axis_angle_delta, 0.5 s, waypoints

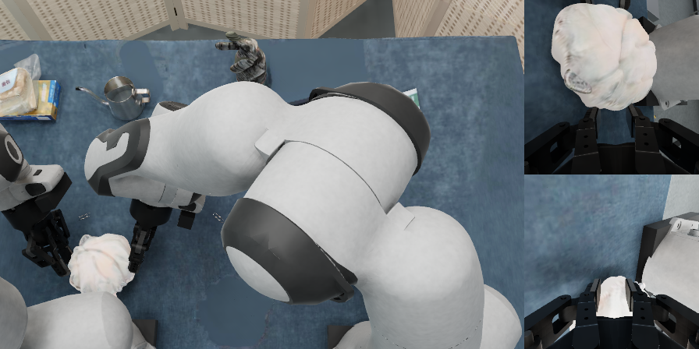R 173 207 51, -64 31 -70, -74 -3 67, 30. L 163 347 52, -62 -36 -70, -74 -3 67, 30. Camera 11 -40 1017, 33 1 -94, 3 -100 0

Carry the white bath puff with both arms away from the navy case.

right position: 0.0 -0.1 0.2; rotation: 1.00 -0.08 -0.01 0.5; gripper: 7.0
left position: 0.3 0.3 0.0; rotation: -0.53 -0.32 0.79 0.6; gripper: 7.0
